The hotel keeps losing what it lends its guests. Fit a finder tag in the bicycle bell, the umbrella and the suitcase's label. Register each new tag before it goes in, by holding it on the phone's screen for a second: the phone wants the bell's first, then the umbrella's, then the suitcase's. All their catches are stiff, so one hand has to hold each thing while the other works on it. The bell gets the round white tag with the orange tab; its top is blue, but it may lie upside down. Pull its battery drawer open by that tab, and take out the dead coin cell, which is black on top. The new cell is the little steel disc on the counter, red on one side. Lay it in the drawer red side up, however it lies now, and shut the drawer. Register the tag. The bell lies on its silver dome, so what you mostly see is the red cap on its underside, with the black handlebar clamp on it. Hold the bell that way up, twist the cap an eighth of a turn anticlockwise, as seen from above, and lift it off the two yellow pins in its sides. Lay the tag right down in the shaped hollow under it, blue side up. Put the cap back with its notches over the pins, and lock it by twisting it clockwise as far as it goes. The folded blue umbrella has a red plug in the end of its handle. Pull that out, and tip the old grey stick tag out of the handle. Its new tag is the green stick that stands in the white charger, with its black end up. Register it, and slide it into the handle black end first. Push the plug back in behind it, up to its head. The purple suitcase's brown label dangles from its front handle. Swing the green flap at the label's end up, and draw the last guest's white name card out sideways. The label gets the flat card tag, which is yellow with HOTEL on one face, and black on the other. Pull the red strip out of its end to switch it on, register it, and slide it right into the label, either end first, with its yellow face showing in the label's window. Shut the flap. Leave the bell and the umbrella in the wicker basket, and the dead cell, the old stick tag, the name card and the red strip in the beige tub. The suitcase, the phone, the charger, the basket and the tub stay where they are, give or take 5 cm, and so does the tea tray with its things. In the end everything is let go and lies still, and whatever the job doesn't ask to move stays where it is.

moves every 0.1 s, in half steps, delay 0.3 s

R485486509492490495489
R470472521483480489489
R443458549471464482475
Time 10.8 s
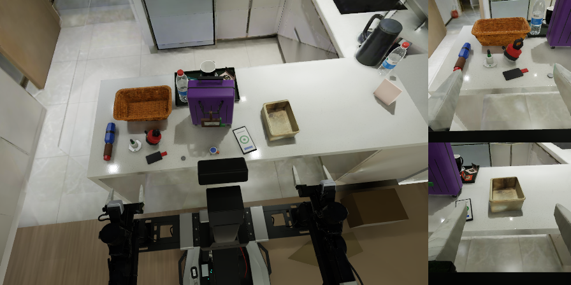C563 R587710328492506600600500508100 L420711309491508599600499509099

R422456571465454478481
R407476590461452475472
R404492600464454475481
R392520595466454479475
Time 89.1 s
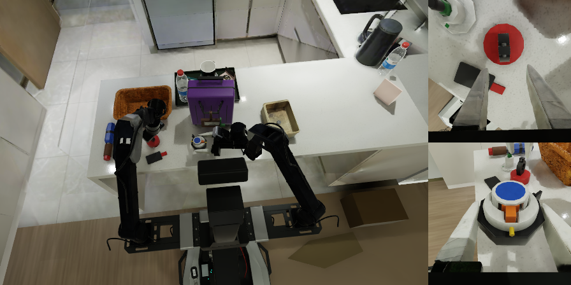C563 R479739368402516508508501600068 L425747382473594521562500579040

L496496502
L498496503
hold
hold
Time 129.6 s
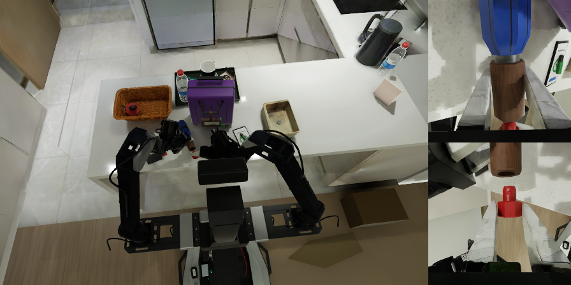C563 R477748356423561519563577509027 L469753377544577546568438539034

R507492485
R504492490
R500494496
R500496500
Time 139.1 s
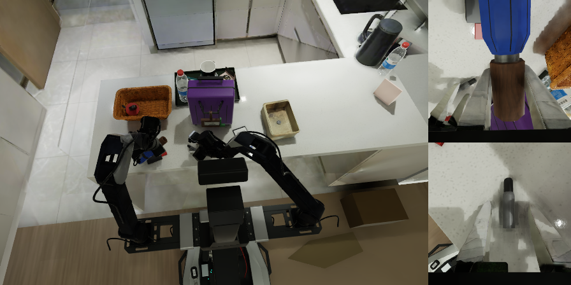C563 R472765373441570542558500582041 L434743368495591541442464573034

R503506499498500499487
R503506499498500499487
R503506499498500499487
R503506499
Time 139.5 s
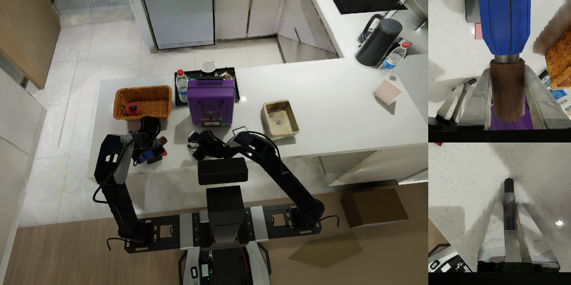C563 R472765373441570541557500582014 L434743368495591541442464573034

R503506499
R503506499
R503504499
R503504499
R503504499
R501504498
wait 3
R498484499
R498466496502500501490
R513446501502506501490
R529432511502512501490
R568430524502528504490
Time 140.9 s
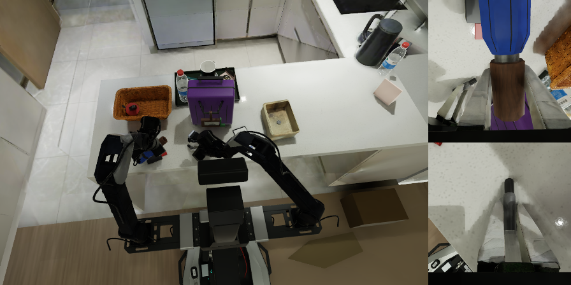C563 R472765373442571540557500582014 L434743368495591541442464573034

R603440535501542506490
R632454539501550503490
R635458538499552502490
R633456537499550502490
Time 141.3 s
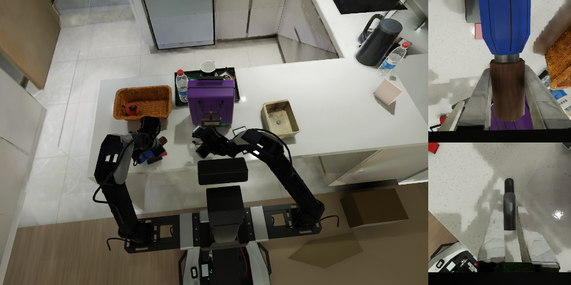C563 R481756375448572547568501574014 L434743368495591541442464573034

R633456537500550500490
R635462541500552500490
R634466542501552503490
R632468550501552503490
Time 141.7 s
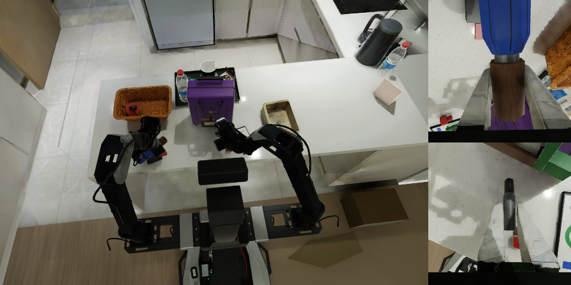C563 R508751383468573560589501545014 L434743368495591541442464573034

R631468555502552501490
R629476558502554501490
R628480560502554501490
R629482563502552501490
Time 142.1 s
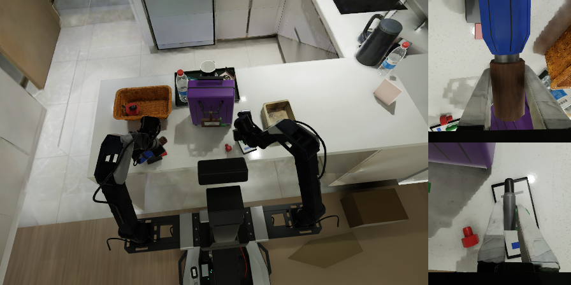C563 R534747391492575566599501511014 L434743368495591541442464573034

R627484564502552501490
R625486565502552501490
R622488565502552501490
R590512552503538502490
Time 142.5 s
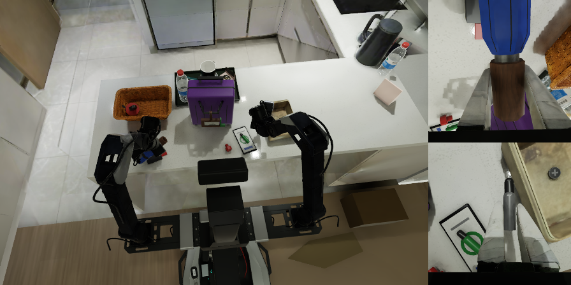C563 R559746401517576563597500474014 L434743368495591541442464573034

R558534539504524500490
R524560518503510499490
R504572505
R499556502
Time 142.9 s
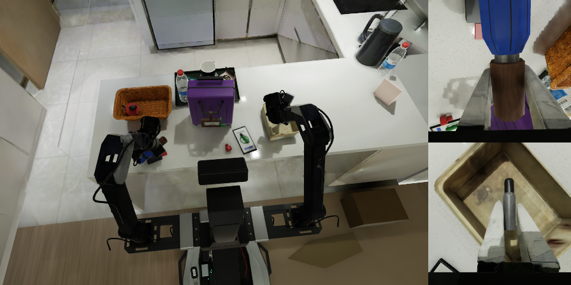C563 R580748411535577554584500446014 L434743368495591541442464573034

R497542501
R497514505
R495502504
R496500500
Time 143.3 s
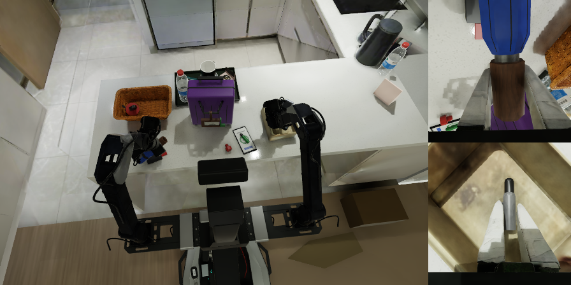C563 R583761411537577553583499444014 L434743368495591541442464573034

R496500500
R496502500
R496500500
hold
R498500499499500502514
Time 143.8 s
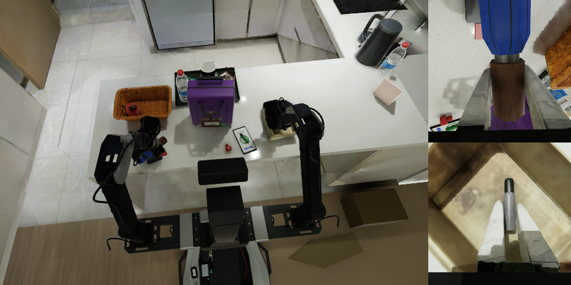C563 R583761412537576554583500444014 L434743368495591541442464573034

R498500499499500502514
R498500499497500501511
R500492504
R501492506
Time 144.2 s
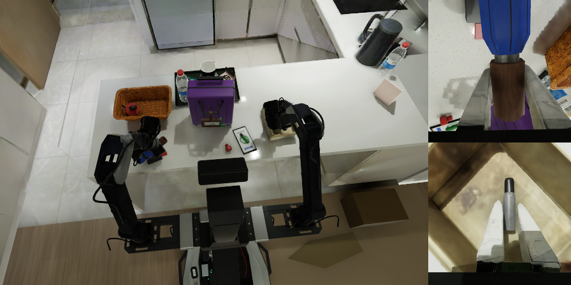C563 R582762412536576554583500444020 L434743368495591541442464573034

R500492507
R500494504
R494468501503500499500
R488444500504498500500
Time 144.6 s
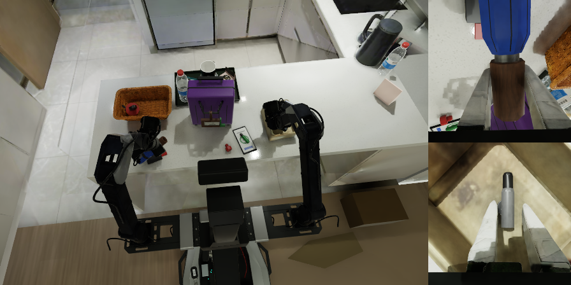C563 R582763411536577552583499444026 L434743368495591541442464573034

R486412496
R487396494
R474410474503482499500
R457428459503464499500
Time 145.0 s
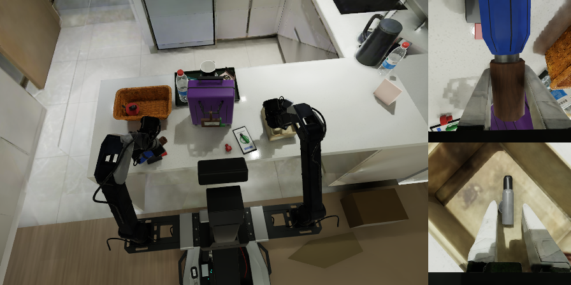C563 R581757411536577553583499444026 L434743368495591541442464573034

R437468432500440500509
R425496420500428500509
R426520411500424500506
R426528411500424500500
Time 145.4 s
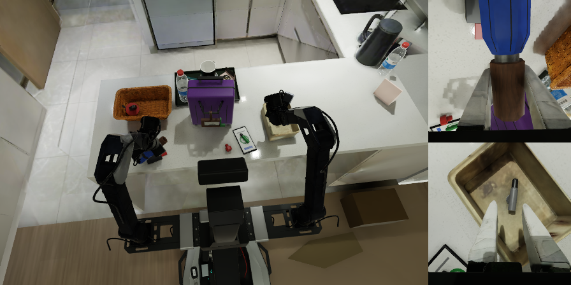C563 R575740406526575561592501460028 L434743368495591541442464573034

R428544412500424500500
R426556411501424498500
R435560416500432500500
R442560423498440499500
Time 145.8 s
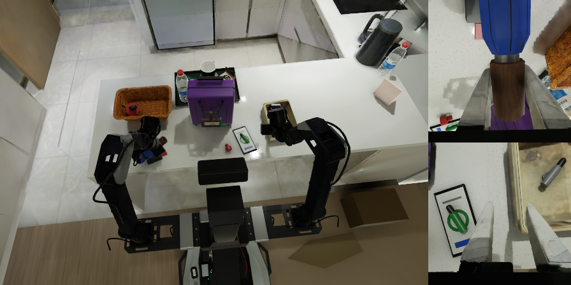C563 R560743391491574566599501513035 L434743368495591541442464573034

R462546452498460499500
R475534472498476499500
R483520497500490500500
R487516506
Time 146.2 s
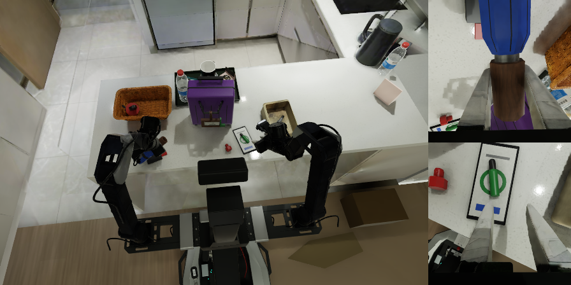C563 R547752378463573557583500555036 L434743368495591541442464573034

R493510507
R497504505
hold
hold
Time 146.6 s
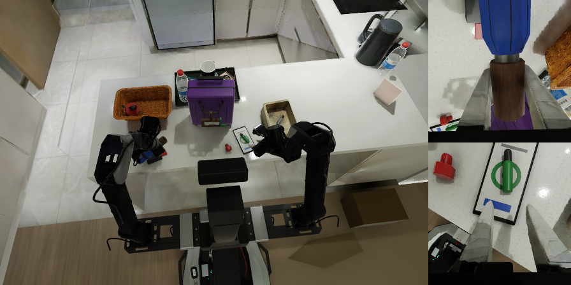C563 R545756376459574554579500561036 L434743368495591541442464573034

hold
R487510513500502500500
R481520523
R481520519
R488520516
R489518514
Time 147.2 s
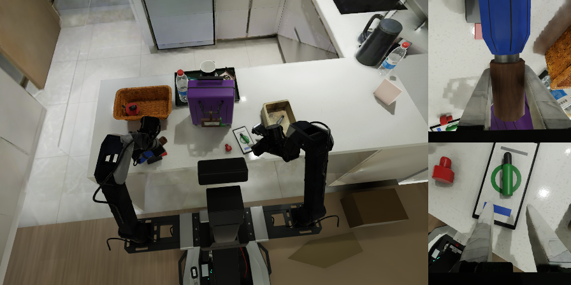C563 R543757378459573554579500561036 L434743368495591541442464573034

R489516514
R491514511
R496508507
R496508507
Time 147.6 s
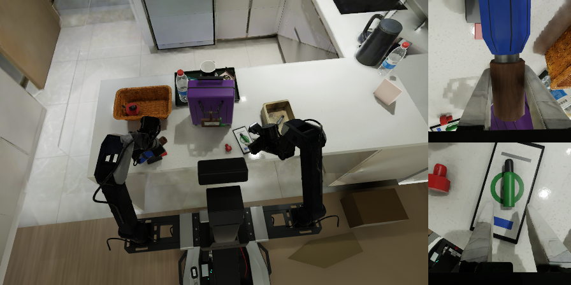C563 R540761381459574554579500561036 L434743368495591541442464573034

R496508507
R495512508
R495512508
R495508504500502500464
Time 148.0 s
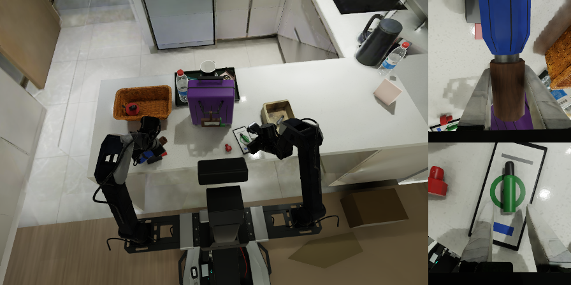C563 R539763382459574554579500561036 L434743368495591541442464573034

R496502502500502500464
R497500501500500500478
R500500500500500500486
R500500500500500500486
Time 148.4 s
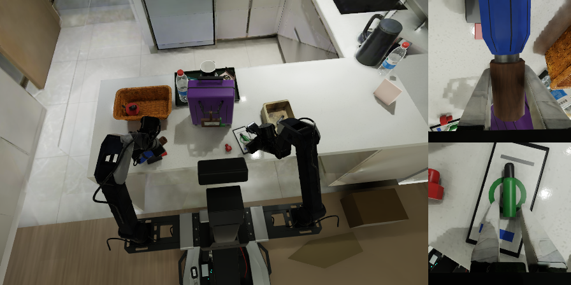C563 R539764384459574554580500560018 L434743368495591541442464573034

R500500500500500500486
R501500498
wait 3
R502482501
R500466500
R487446501508492498490
R475436506515482495490
R447448505529462488490
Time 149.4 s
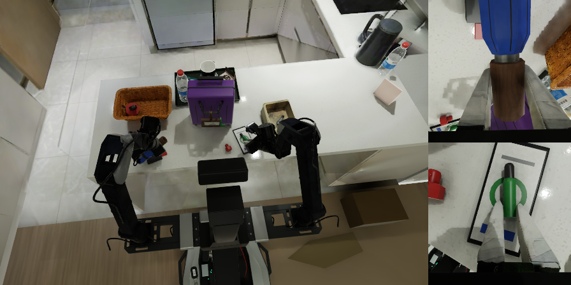C563 R539763383459574553580500560014 L434743368495591541442464573034

R425460502540446482490
R412470494545442481490
R411470491548442481490
R412468482551444483490
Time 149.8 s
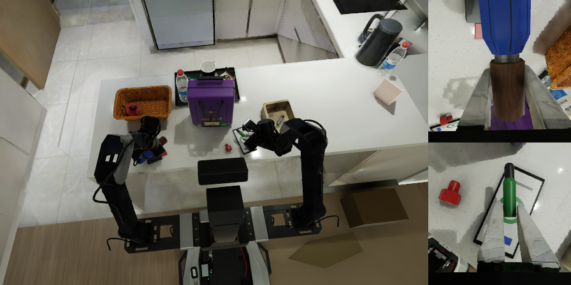C563 R533753384454569556567485573014 L434743368495591541442464573034

R413466476553446484490
R412464478556448483490
R410462481558450483490
R408462489559452485490
